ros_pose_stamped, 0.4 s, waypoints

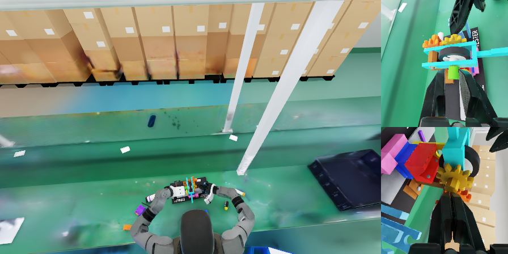R 332 -44 114, 41 85 -34, 13 31 94, 0. L 310 49 157, 39 -69 -61, -89 -11 -44, 16. Camera -47 25 1129, 66 -4 -75, -7 -100 -1
right_pose: {position: {x: 0.3319, y: -0.0442, z: 0.1145}, orientation: {x: 0.175, y: 0.799, z: 0.559, w: 0.134}}
right_gripper: {position: 0.0000}
left_pose: {position: {x: 0.3097, y: 0.0490, z: 0.1572}, orientation: {x: 0.610, y: -0.659, z: 0.428, w: 0.101}}
left_gripper: {position: 0.0155}

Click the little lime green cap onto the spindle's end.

right_pose: {position: {x: 0.3319, y: -0.0442, z: 0.1145}, orientation: {x: 0.175, y: 0.796, z: 0.562, w: 0.137}}
left_pose: {position: {x: 0.3090, y: 0.0787, z: 0.1776}, orientation: {x: 0.673, y: -0.572, z: 0.425, w: 0.199}}
left_gripper: {position: 0.0000}
